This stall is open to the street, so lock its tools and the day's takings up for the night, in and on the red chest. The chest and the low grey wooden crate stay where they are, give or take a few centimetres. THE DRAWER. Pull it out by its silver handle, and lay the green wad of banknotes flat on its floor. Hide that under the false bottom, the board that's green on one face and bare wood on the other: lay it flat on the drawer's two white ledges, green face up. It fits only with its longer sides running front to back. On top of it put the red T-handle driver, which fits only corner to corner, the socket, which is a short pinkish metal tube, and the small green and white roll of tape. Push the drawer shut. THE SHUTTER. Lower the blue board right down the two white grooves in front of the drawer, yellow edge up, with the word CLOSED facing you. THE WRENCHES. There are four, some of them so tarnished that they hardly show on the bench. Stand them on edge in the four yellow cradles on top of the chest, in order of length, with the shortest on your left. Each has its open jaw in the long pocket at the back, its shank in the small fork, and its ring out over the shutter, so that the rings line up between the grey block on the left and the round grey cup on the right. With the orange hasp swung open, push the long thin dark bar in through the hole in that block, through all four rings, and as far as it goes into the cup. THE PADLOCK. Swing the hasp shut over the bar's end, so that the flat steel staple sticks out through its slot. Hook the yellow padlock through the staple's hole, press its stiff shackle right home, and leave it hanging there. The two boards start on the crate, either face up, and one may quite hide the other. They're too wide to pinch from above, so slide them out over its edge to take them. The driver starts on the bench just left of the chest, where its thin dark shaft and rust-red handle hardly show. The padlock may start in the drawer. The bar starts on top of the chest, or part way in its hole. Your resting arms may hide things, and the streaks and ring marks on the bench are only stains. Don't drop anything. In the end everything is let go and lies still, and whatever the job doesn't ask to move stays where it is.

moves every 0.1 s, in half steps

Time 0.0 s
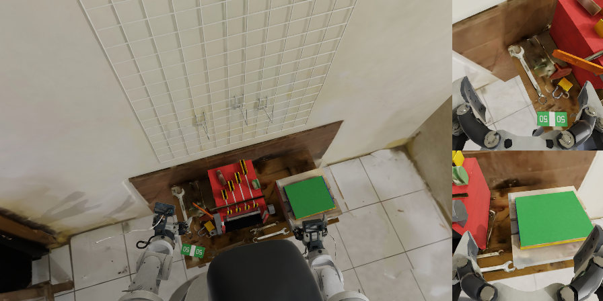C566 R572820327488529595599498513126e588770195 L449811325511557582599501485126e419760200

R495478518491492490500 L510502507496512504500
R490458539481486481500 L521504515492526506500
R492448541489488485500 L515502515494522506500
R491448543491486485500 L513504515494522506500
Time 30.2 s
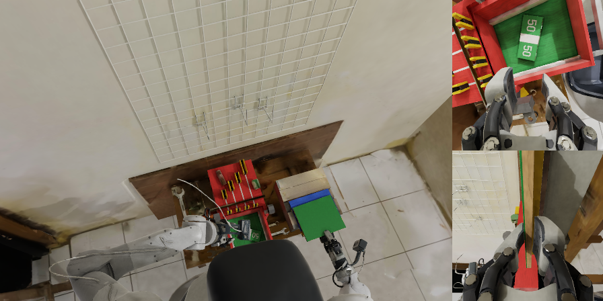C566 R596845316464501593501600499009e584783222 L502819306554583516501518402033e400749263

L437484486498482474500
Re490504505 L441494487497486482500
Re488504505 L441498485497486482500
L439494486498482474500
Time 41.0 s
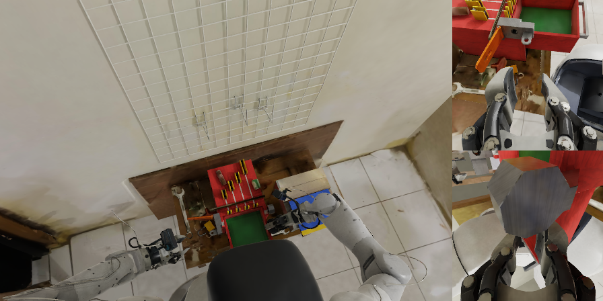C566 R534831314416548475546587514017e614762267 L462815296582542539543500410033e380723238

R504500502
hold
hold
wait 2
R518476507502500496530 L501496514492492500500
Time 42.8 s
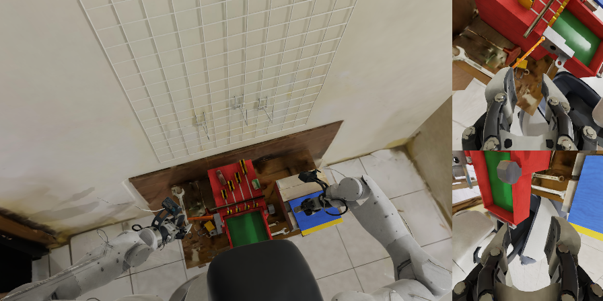C566 R563812328441580491576559527045e630743262 L462810315562563547575473439033e379722241

R533498556510504473500 L510498539480480503494
R521498549509504481500 L512492535488486501500
R519504549511502481500 L512496535486486501500
R528514558512502473500e486490533 L510508539478478505500
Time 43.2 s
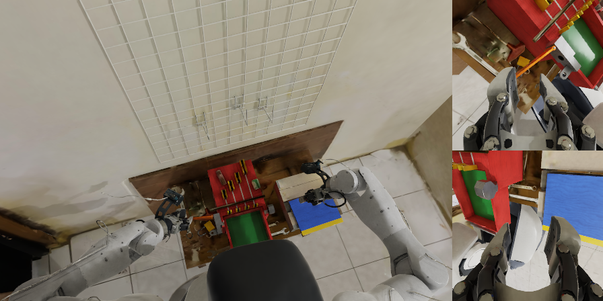C566 R570813338455589498585543529045e628743267 L463812320554571545582467454027e381726244

R515506543509502483500e490488527 L512500535488484503500
R518504541513500481500 L514506535488484501500
R531510548516500473500 L506524542478478505500
R531508550520500473500 L515530549476474505500
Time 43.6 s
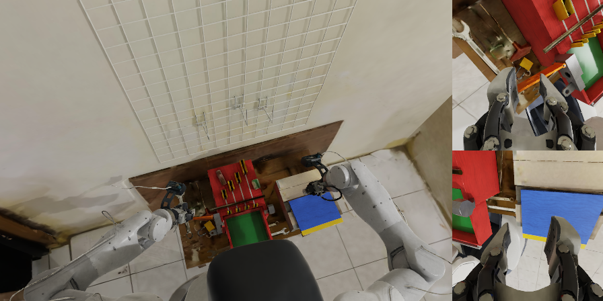C566 R576815349473596509592522532045e626741272 L464816329542581542590465475027e386735251

R535506546522500473500 L515536551478472505500
R536502538520498473500 L515548545478474503500e553562541
R536498534520496473500 L514556541476474503500e557560541
R519498521513498483500 L510536527486484503500
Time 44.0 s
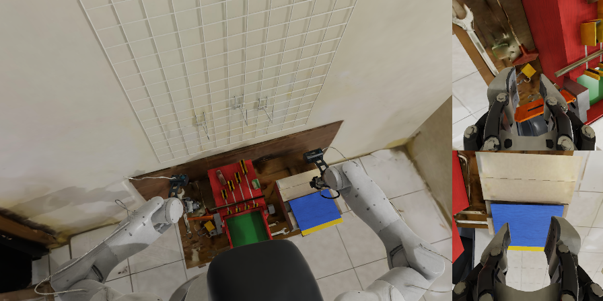C566 R584815357491597523594500535045e626741273 L466826337532588535594466497027e396746259

R502500504 L510536525488486503500
L506554526482480505500
L511552521484482503500
L509552519486484503500
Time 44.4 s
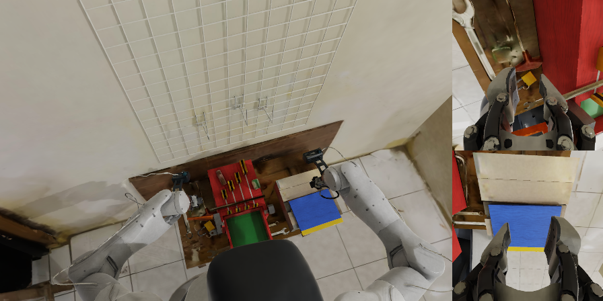C566 R584815357492597524594499535045e626740273 L467835342526592529595470512027e404752265

L507562522484482503500
L509562519484482503500
L507536512490488503500
L505528510494492500500
